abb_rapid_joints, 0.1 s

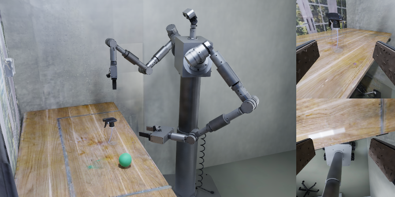R joints 156 -116 -71 -75 -8 129 19, 541 -104 290, 0 0 -100, 2 -100 0, 78. L joints 123 92 -57 -92 -5 -37 3, 356 288 120, 82 -57 -7, -57 -82 -1, 78. Torso joints 397. Base. Camera 470 1841 899, -8 -94 -34, -100 9 0
T_ROB_R: MoveAbsJ [156.3,-116.4,-70.5,-74.8,-8.4,128.6,19.0], vmax, fine, tool0;
T_ROB_R: g_MoveTo 78.0;
T_ROB_L: MoveAbsJ [122.7,91.9,-57.5,-91.7,-4.7,-37.2,3.3], vmax, fine, tool0;
T_ROB_L: g_MoveTo 77.8;
Set_torso [397.0];
Set_base [0.0,0.0,0.0];

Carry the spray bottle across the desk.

Set_base [10.1,1.4,-0.4];
